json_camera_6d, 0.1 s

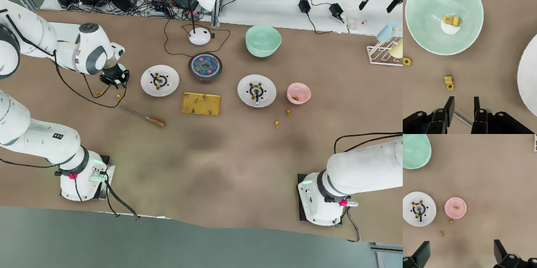R 589 -424 776, -2 42 91, 99 12 -3, 88. L -403 -240 1130, 0 40 92, 97 -23 10, 30. Camera 1044, 1 -40 -92
{"right": {"position": [0.589, -0.424, 0.776], "rotation": [0.125, -0.899, 0.419, 0.992, 0.121, -0.035], "gripper": 0.088}, "left": {"position": [-0.403, -0.240, 1.130], "rotation": [-0.248, -0.889, 0.386, 0.969, -0.227, 0.099], "gripper": 0.030}}

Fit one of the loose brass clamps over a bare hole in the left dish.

{"right": {"position": [0.589, -0.424, 0.776], "rotation": [0.125, -0.899, 0.419, 0.992, 0.121, -0.035], "gripper": 0.088}, "left": {"position": [-0.426, -0.228, 1.153], "rotation": [-0.284, -0.882, 0.376, 0.959, -0.254, 0.128], "gripper": 0.030}}
